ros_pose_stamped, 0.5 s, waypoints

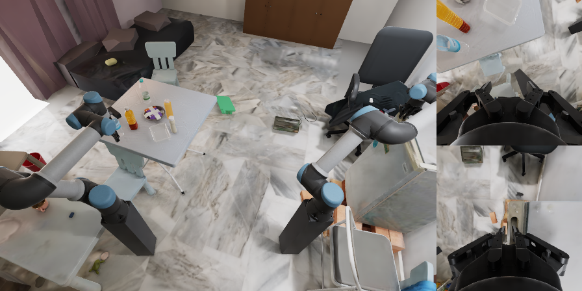R 504 -1187 1029, 0 1 -100, -26 -97 0, 18. L 328 600 1050, -2 -1 -100, -66 -75 2, 85. Camera -540 0 2066, 62 -1 -79, -1 -100 0
right_pose: {position: {x: 0.5036, y: -1.1871, z: 1.0286}, orientation: {x: -0.991, y: 0.131, z: 0.002, w: 0.002}}
right_gripper: {position: 0.0176}
left_pose: {position: {x: 0.3283, y: 0.5996, z: 1.0504}, orientation: {x: 0.936, y: -0.352, z: -0.007, w: 0.007}}
left_gripper: {position: 0.0849}

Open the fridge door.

right_pose: {position: {x: 0.5029, y: -1.1885, z: 1.0211}, orientation: {x: -0.991, y: 0.131, z: 0.000, w: 0.000}}
left_pose: {position: {x: 0.3282, y: 0.5996, z: 1.0502}, orientation: {x: 0.936, y: -0.352, z: -0.008, w: 0.007}}
